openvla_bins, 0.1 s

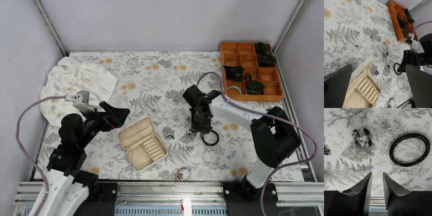R 151 106 988, 0 37 93, 100 3 -1, 19. L -160 15 841, 45 -65 61, 72 -14 -68, 92. Camera 971, -2 -51 -86

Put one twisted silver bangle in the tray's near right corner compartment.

126 130 127 128 130 129 55 128 128 128 128 128 128 255
